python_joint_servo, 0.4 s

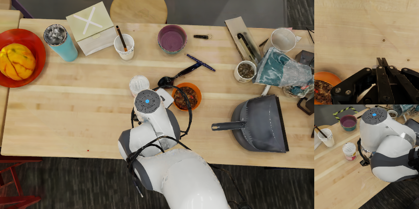R joints 9 12 9 -135 -6 148 24, 481 168 56, 1 -1 -100, 1 100 -1, 4. Camera 303 148 1130, 22 0 -98, -1 -100 0
arm.servo_j([0.162, 0.205, 0.164, -2.360, -0.104, 2.589, 0.417])
arm.gripper.move(0.004)

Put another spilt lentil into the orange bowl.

arm.servo_j([0.048, 0.178, 0.110, -2.244, -0.034, 2.440, 0.181])
arm.gripper.move(0.000)
